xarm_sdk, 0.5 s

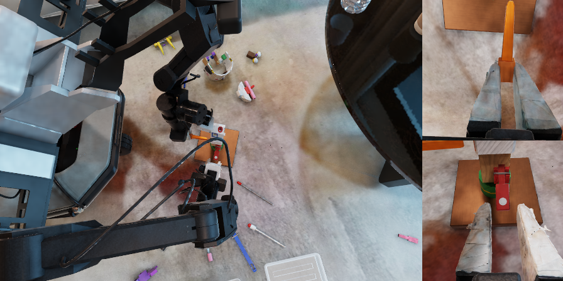R 306 -70 83, 20 91 -37, 97 -23 -2, 22. L 222 18 123, 23 -7 -97, -16 -99 4, 15. Camera 298 -308 987, 0 33 -94, 100 0 0
right.set_servo_cartesian([306.0, -69.8, 83.4, -177.1, -68.1, 74.2])
right.set_gripper_position(187)
left.set_servo_cartesian([222.5, 17.5, 122.8, 177.8, -13.6, -8.5])
left.set_gripper_position(129)

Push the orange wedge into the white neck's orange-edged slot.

right.set_servo_cartesian([305.9, -69.6, 83.3, -176.9, -68.1, 74.1])
right.set_gripper_position(178)
left.set_servo_cartesian([230.1, 16.0, 123.7, 177.8, -14.1, -9.0])
left.set_gripper_position(0)
